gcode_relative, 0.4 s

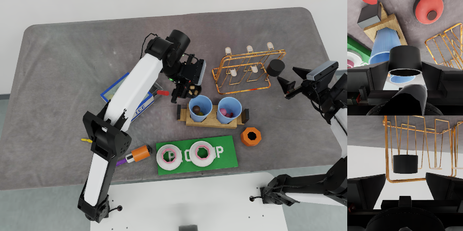R 394 -393 154, 84 40 -36, -42 91 2, 70. L 364 -56 149, -11 -51 -85, 89 -43 15, 53. Camera 35 33 796, 35 -2 -94, -8 -100 -1

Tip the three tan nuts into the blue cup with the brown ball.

T1 G91 G1 X0.0 Y0.0 Z0.0 A0.0 B0.0 C0.0 S71.2
T2 G91 G1 X-6.3 Y-3.0 Z2.3 A8.4 B-18.0 C-1.4 S37.8
